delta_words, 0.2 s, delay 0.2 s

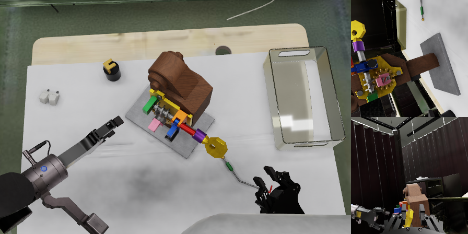R 167 697 118, -56 -49 67, 71 13 69, 23. L -138 786 241, 66 35 66, -40 91 -9, 61. Camera 964, 0 95 32, 100 0 0

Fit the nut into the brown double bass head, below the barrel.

R right 0 open 1 L left 50 down 16 away 32 tipnear 4 cw 7 tipleft 16 open 1
